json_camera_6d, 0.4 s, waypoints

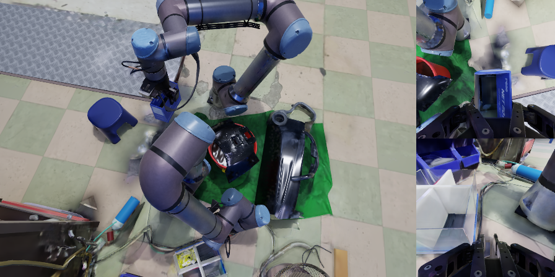R 7 433 1017, -65 46 61, -32 -89 33, 21. L -176 -164 894, 1 36 93, -91 -39 15, 59. Camera 1132, 0 -35 -94
{"right": {"position": [0.007, 0.433, 1.017], "rotation": [-0.692, -0.023, -0.722, -0.316, -0.889, 0.331], "gripper": 0.021}, "left": {"position": [-0.176, -0.164, 0.894], "rotation": [-0.416, 0.851, -0.321, -0.910, -0.387, 0.153], "gripper": 0.059}}

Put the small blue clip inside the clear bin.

{"right": {"position": [0.008, 0.433, 1.017], "rotation": [-0.692, -0.023, -0.722, -0.316, -0.889, 0.331], "gripper": 0.021}, "left": {"position": [-0.355, -0.177, 0.932], "rotation": [-0.541, 0.787, -0.297, -0.841, -0.504, 0.197], "gripper": 0.059}}
